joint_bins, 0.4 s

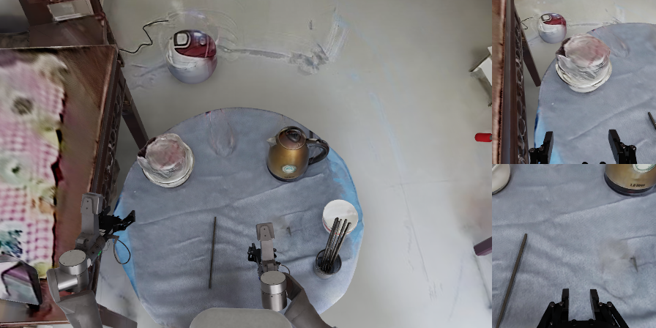R joints -6 21 -41 -112 49 36 -54, 377 -77 126, 67 9 -74, 5 -100 -7, 26. L joints 7 18 -21 -117 4 55 -42, 468 337 264, 78 -22 -59, -25 -97 3, 70. Camera 38 -11 1358, 46 -3 -89, -6 -100 0

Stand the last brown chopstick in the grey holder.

159 91 129 166 150 164 119 96 128 128 128 128 128 128 128 255
